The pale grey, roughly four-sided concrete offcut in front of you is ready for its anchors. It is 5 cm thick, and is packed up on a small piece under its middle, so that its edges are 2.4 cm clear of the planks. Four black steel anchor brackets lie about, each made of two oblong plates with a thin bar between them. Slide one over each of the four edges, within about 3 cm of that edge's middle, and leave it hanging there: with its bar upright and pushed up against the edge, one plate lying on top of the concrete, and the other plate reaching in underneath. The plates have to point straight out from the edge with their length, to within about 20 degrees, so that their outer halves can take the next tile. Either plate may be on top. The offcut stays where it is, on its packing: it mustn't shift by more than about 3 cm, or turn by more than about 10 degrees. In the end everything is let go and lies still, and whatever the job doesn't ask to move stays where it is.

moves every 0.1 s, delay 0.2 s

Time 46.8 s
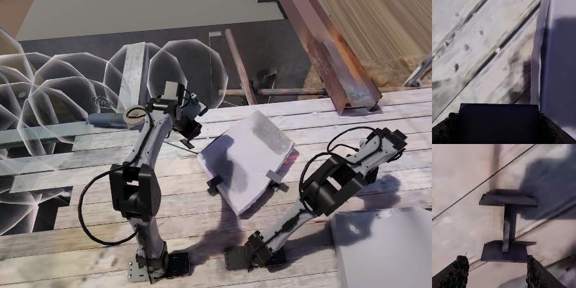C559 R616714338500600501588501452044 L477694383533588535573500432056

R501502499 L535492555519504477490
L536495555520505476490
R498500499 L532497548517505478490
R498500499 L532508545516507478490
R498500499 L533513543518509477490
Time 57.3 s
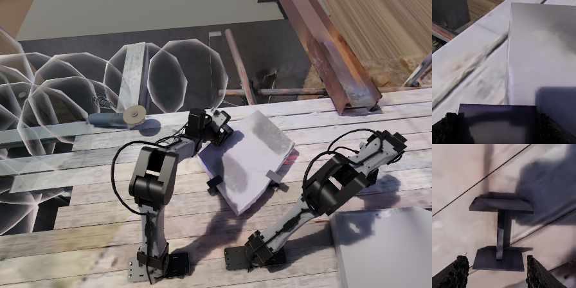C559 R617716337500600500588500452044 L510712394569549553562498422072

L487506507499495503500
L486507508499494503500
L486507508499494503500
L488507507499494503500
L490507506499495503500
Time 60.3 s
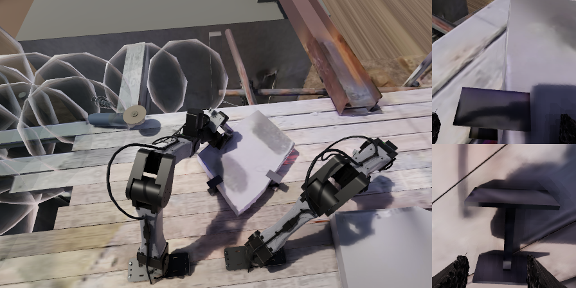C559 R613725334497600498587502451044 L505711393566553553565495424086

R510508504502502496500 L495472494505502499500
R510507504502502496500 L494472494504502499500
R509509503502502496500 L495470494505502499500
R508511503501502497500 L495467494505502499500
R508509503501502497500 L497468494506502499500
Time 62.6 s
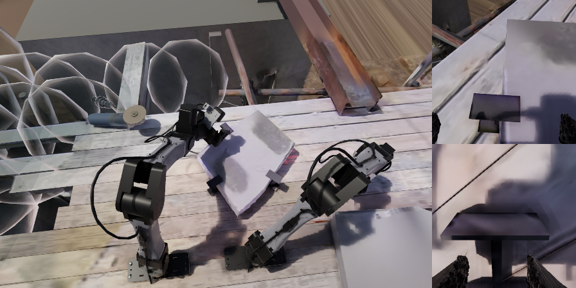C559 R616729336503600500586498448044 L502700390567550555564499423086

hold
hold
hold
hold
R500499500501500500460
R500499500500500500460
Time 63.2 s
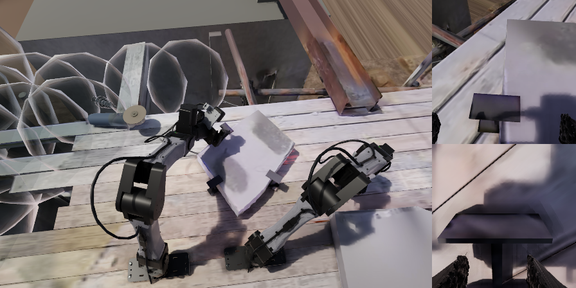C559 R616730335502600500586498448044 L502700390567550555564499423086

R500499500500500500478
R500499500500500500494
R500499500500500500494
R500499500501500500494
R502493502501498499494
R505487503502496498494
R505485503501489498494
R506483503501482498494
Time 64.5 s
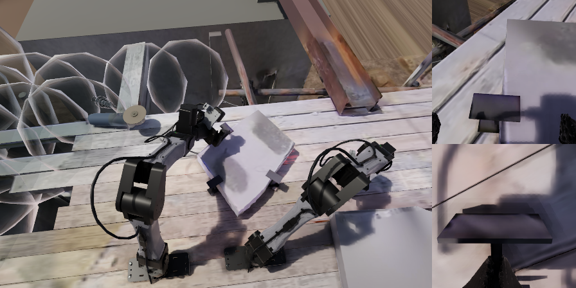C559 R616728336502600500596498471006 L502700390567550555564499423086

R503489504500469499494
R502490504500468499494
R502491503500468499494
R501492503500468500494
R500493503500468500494
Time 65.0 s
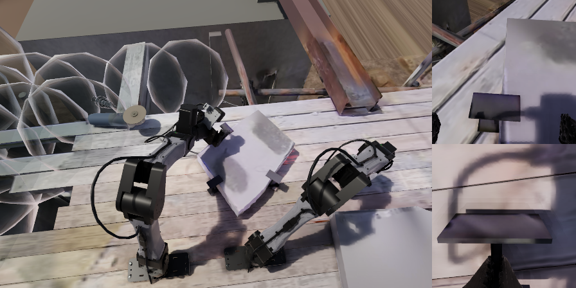C559 R617727336503600500600497505006 L502700390567550554564498423086

R500493504500469500494
R500493504500469500494
R500493504500468500494
R500493504500468500494
R500495504500469501494
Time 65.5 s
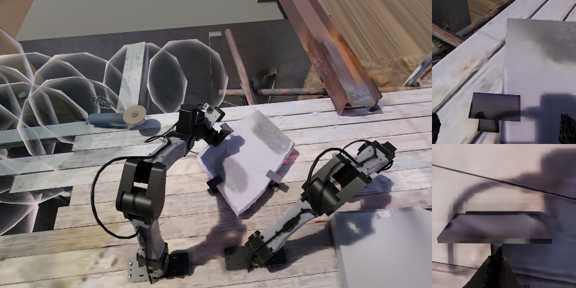C559 R617727337503600500592497540006 L502700390567550554564498423086

R500496504500469501494
R499499504500476501494
R499501504501483501494
R499503504501488501494
R499505504501491501494
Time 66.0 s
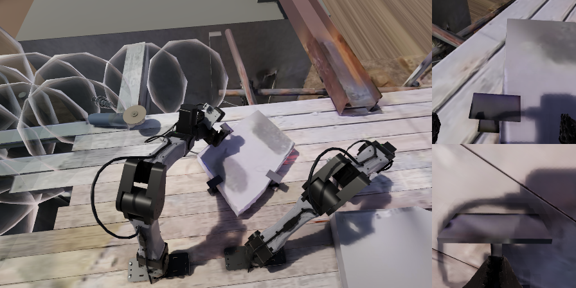C559 R617728337502600500576498565006 L502700390567550555564498423086

R499506504501493501494
R499504504501495500494
R499502504501496500494
R498502504501497500494
R498501503501497501494
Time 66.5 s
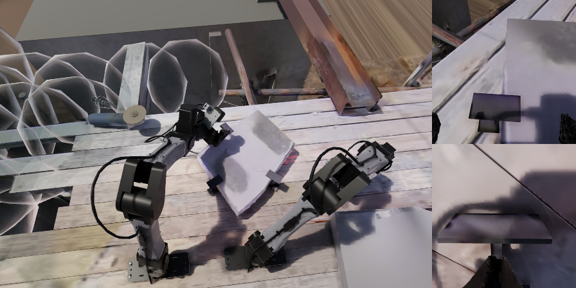C559 R617729337502600500572498570006 L502700390567550555564498423086

R498501503
R498501503
R498501503
R499501502
hold
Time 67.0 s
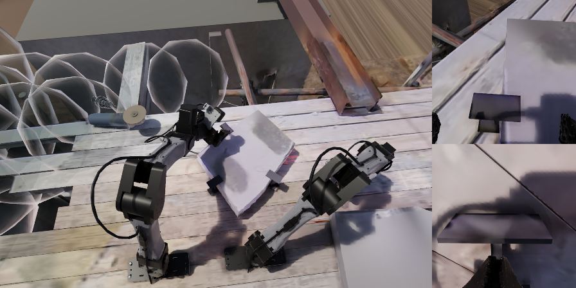C559 R617729338502600500570498571006 L502700390567550555564498423086

hold
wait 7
R499501501501501500534
R499501501501501500534
R500500500500500500523
R502497499
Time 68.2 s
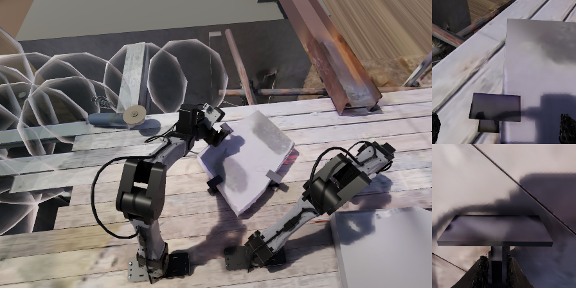C559 R616730338501600501570498572027 L502700390567550555564498423086

R502496499
R502496499
R502496499
R502496499
R502496499
R502496499
R502497499
R502497499
R502497499
R501497499
R501497500
R501497500
R501497500
R501497500
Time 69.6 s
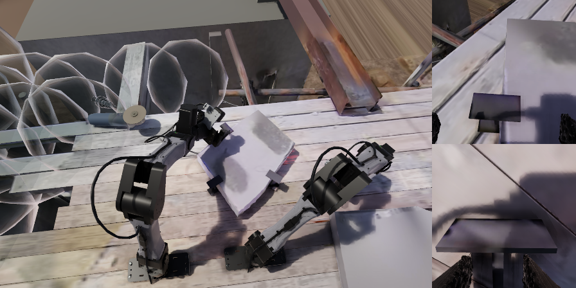C559 R616731338501600501570499572038 L502700390567550555564498423086

R501497500
R501484500
R501471501
R500457502499500498500
R496448502497500498500
R487459504491500496500
R479474508484501496500
R473491511479502493500
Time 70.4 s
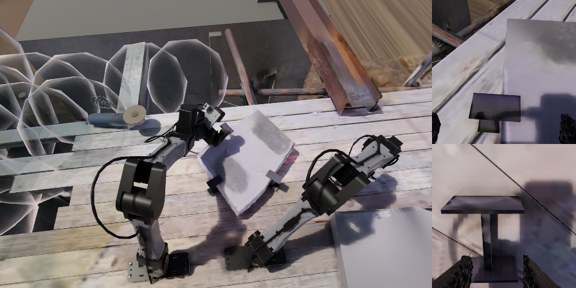C559 R619720339506600501569495572039 L502700390567550555564498423086

R475498511478503490500
R484502503482504492500
R489504498484505491500
R492506496485505491500
R492507496486505491500
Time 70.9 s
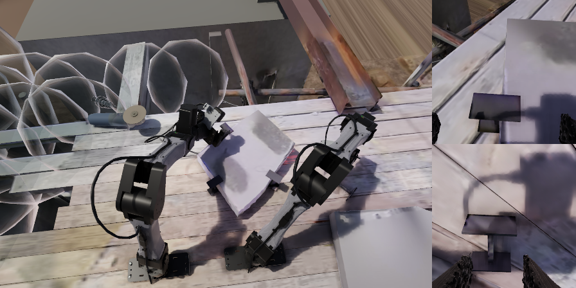C559 R610714348520597484567499574039 L502700390567550555564498423086

R490509498487503493500
R491511496489503496500
R492513493490503497540
R492515493489503497540
R490515495489502496525
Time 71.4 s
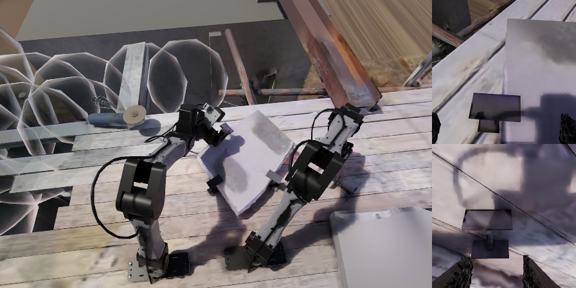C559 R608712350531592476569496573058 L502700390567550555564498423086

R489514498489501495505
R491515496490501497500
R495514494492501498500
R498514492493502500500
R498515492494502501500
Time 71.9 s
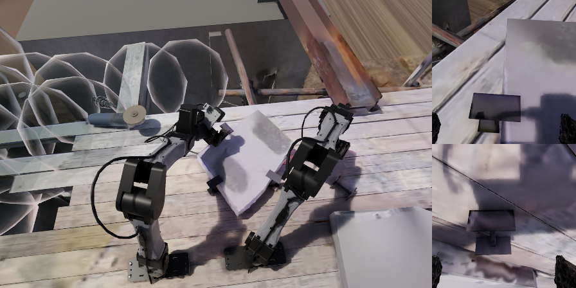C559 R606712351537588471568495573083 L502700390567550555564498423086

R498514493494501501500
R498514493494501501500
R498514494495501502500
R498512496496501502500
R498507498497500501500
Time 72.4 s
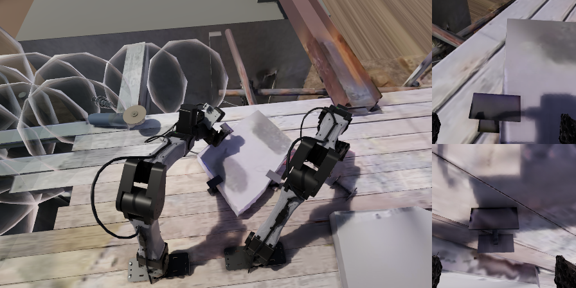C559 R606714350537587468569497572083 L502700390567550555564498423086

R499502498
hold
hold
hold
R503509496
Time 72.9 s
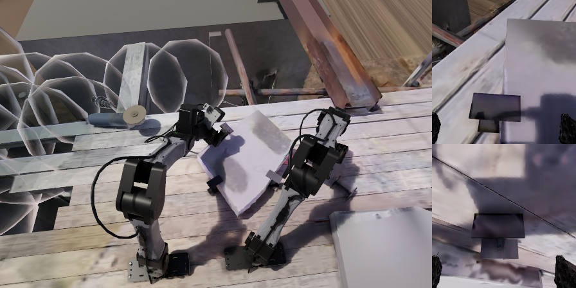C559 R606716349537587466570499572083 L502700390567550555564498423086

R507518492
R508516493
R513515496
R517514497503499498500
R517516496503499498500
R515515497502499498500
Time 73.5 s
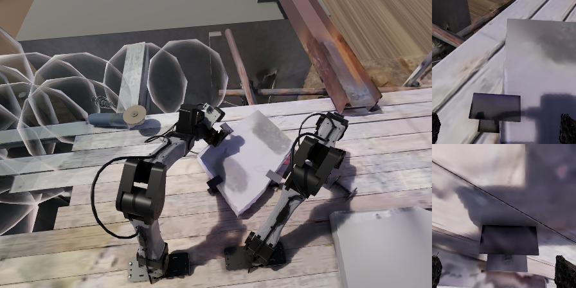C559 R606722346535586464570502572083 L502700390567550555564498423086

R513512499502499498500
R512510500502499498500
R512510499
R512510498
R512510498
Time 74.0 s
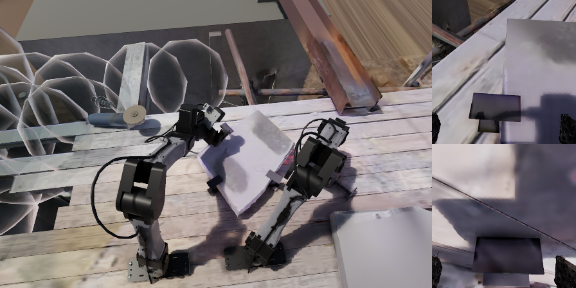C559 R608726344536586464570501572083 L502700390567550555564498423086

R512510498
R511508499
R509505500
R508503501
R508502501
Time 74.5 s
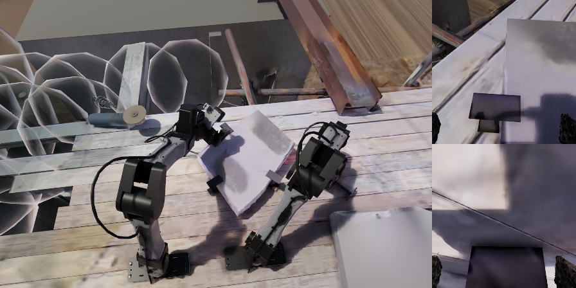C559 R609729343536586464570501572083 L502700390567550555564498423086

R507502501
R507502501
R506502500
R505501500
R503501500
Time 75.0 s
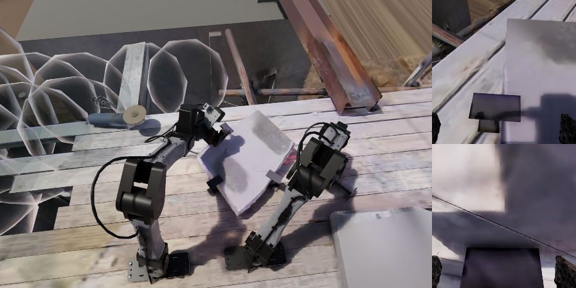C559 R610729343537586465569500572083 L502700390567550555564498423086

hold
hold
hold
hold
R499500500500500500460
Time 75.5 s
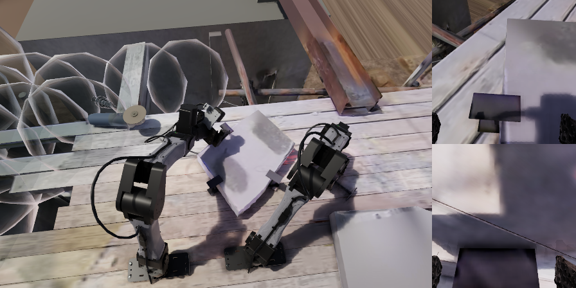C559 R611729343537586466569499572083 L502700390567550555564498423086

R499500500500500500460
R499500500500500500460
R499500500500500501460
R499500500500500501460
R499500500500500500460
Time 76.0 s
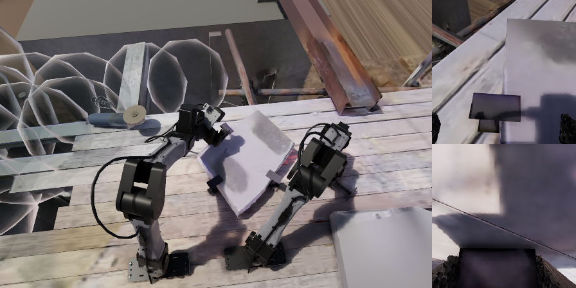C559 R611729343537586466569499572055 L502700390567550555564498423086

R502491504502500499490
R505483508504500498490
R503473514508501499490
R502463520512501500490
R495459529518503503490
R487459534523504506490
R481459538527504509490
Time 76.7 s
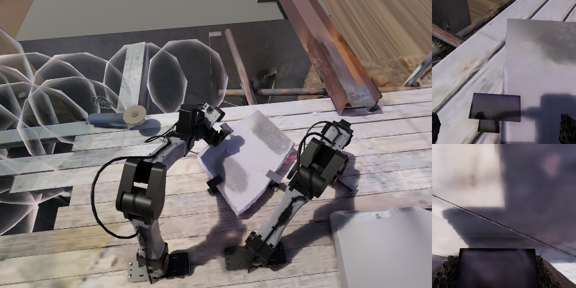C559 R612726347536588470569496572055 L502700390567550555564498423086

R478456541529505510490
R477454546530505511490
R476453549531505512490
R474454550531504513490
R471454551531503514490
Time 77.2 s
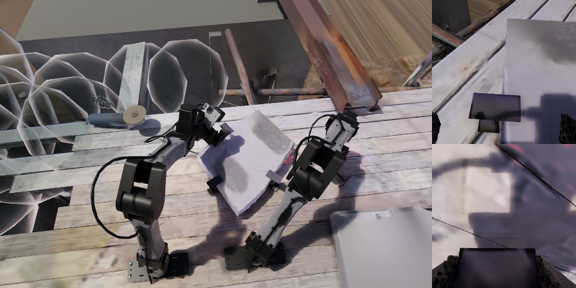C559 R607721358522597492574489566055 L502700390567550555564498423086

R470453554532503514490
R470452556532502514490
R470451558532502515490
R471450560533501515490
R472451561533500516490
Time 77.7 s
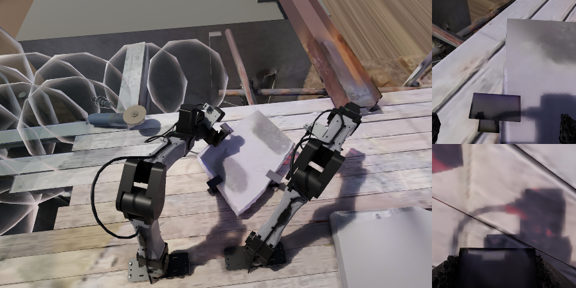C559 R598717371505599514579488560055 L502700390567550555564498423086

R472455561532499517490
R473457563532498518490
R474462564532497519490
R473469562530496520490
R472473560529495521490
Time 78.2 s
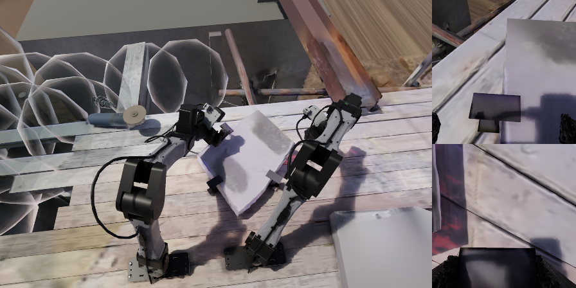C559 R589708386486591540582488556055 L502700390567550555564498423086

R472472559529493522490
R472470558530492522490
R473472555529491521490
R472475550528491521490
R476483540524492516490
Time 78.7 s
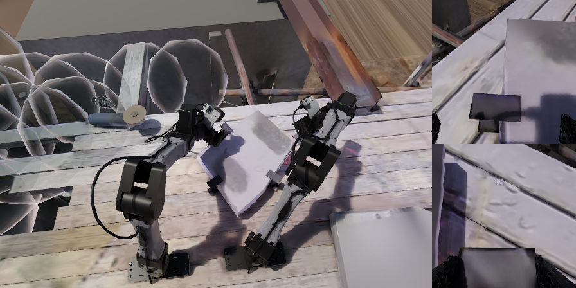C559 R581709402464574557582496557055 L502700390567550555564498423086

R479488530520493512490
R483492520516494509490
R483494512513495507490
R483494508511495506490
R482491506510496505490
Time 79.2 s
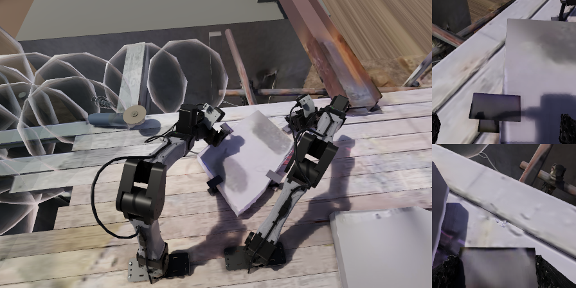C559 R575713411452558565580500560055 L502700390567550555564498423086

R483486505509496503490
R481486502506497503490
R481485500504497503490
R480486498503498503490
R479486498503498502490
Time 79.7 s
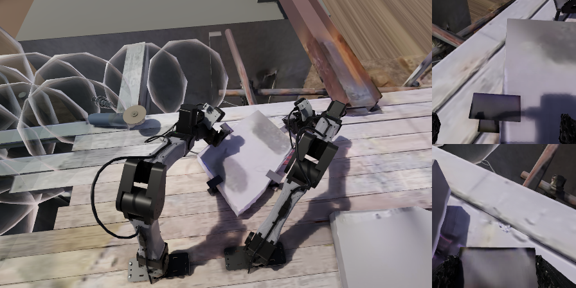C559 R573714411449553568579497561055 L502700390567550555564498423086

R481486499502498502490
R484486501502498502490
R487486502502498502490
R487486501502498502490
R487486501502498502490
